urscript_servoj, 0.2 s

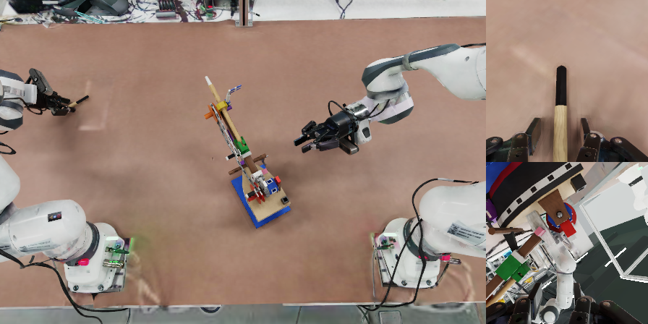R joints -30 20 46 -144 72 99 54, 264 -161 227, -46 89 0, -76 -40 51, 37. L joints 15 33 13 -117 -63 138 131, 546 730 15, 31 -39 -87, -79 -61 0, 46. Camera -85 18 1042, 34 0 -94, -1 -100 -1
servoj([-0.5168, 0.3542, 0.8017, -2.5166, 1.2614, 1.7301, 0.9476]) # right
rq_move(143) # right
servoj([0.2568, 0.5701, 0.2350, -2.0480, -1.1009, 2.4121, 2.2949]) # left
rq_move(117) # left

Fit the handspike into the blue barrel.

servoj([-0.5152, 0.3648, 0.8007, -2.5103, 1.2680, 1.7307, 0.9399]) # right
rq_move(145) # right
rq_move(240) # left
